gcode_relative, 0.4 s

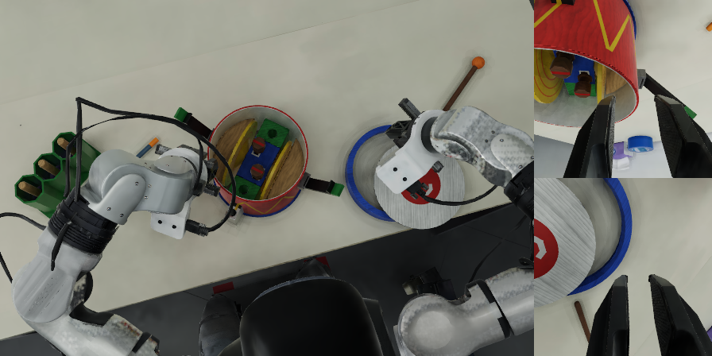R 278 -218 124, 34 22 -91, 74 54 41, 14. L 301 76 153, 37 -24 -90, 56 83 1, 27. Camera 86 30 932, 21 -5 -98, -24 -97 0

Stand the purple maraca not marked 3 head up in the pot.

T1 G91 G1 X0.0 Y0.0 Z0.0 A0.0 B0.0 C0.0 S13.9
T2 G91 G1 X8.3 Y46.6 Z16.0 A-0.3 B-1.1 C10.0 S28.5
